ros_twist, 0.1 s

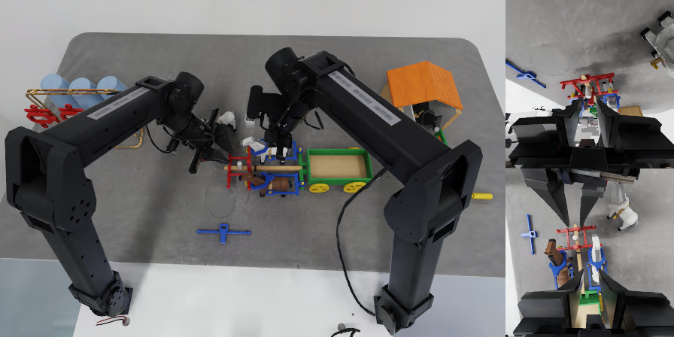R 356 -37 133, 3 31 -95, 100 -10 0, 25. L 330 67 92, -14 -58 -80, 97 -23 0, 26. Camera 3 -16 717, 43 3 -90, 3 -100 -2

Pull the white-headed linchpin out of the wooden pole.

right_twist: {linear: {x: 0.000, y: 0.000, z: 0.000}, angular: {x: 0.00, y: 0.00, z: 0.00}}
right_gripper: {position: 0.025}
left_twist: {linear: {x: -0.005, y: -0.031, z: -0.029}, angular: {x: 0.00, y: 0.00, z: 0.00}}
left_gripper: {position: 0.025}
